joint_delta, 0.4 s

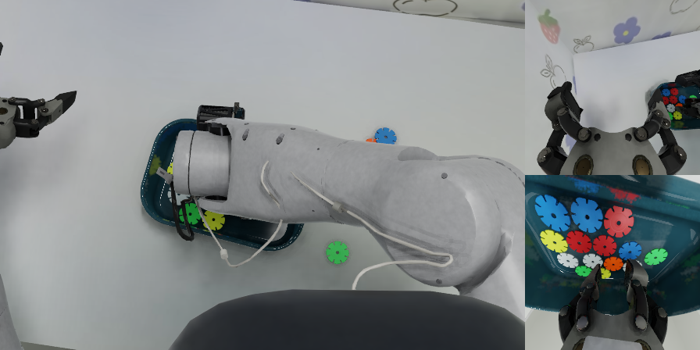R joints 7 -110 -51 -64 94 45 16, 342 89 20, 0 0 -100, 0 -100 0, 41. L joints 83 -84 -117 -118 61 -35 -69, 458 347 219, 79 -21 -57, -27 -96 -2, 121. Camera 187 30 1020, 19 1 -98, 5 -100 0

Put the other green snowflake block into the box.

R525506512477509507497492
